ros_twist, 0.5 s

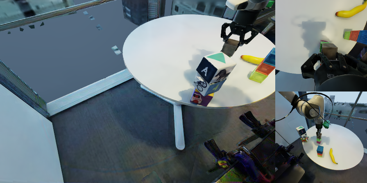R 545 -231 153, -3 0 -100, -95 -30 3, 49. Camera 275 413 539, 56 -27 -78, -50 -86 -6

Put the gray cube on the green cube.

twist: {linear: {x: 0.000, y: 0.002, z: -0.026}, angular: {x: 0.00, y: 0.00, z: 0.00}}
gripper: {position: 0.008}
